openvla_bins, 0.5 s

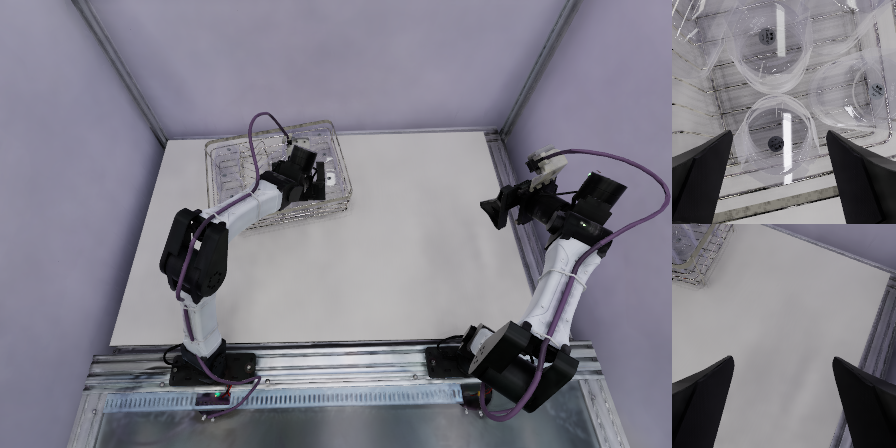R 362 -63 804, -43 -54 73, 89 -41 22, 90. L -95 -94 1033, 2 -25 97, 100 -1 -2, 84. Camera 947, -2 -51 -86

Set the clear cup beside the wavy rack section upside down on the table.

128 128 128 128 128 128 255 128 128 128 128 129 128 95
